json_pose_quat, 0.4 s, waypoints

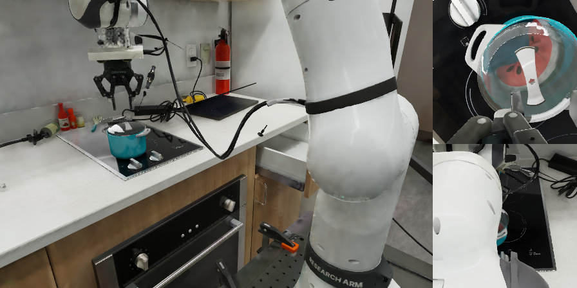R 681 -1 352, 0 0 -100, 54 84 0, 42. Camera -107 419 587, 64 -67 -39, -72 -69 0
{"arm": {"position": [0.681, -0.001, 0.352], "rotation": [0.001, -0.281, -0.960, -0.001], "gripper": 0.042}}

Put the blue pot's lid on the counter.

{"arm": {"position": [0.677, -0.005, 0.303], "rotation": [0.001, -0.169, -0.986, 0.001]}}
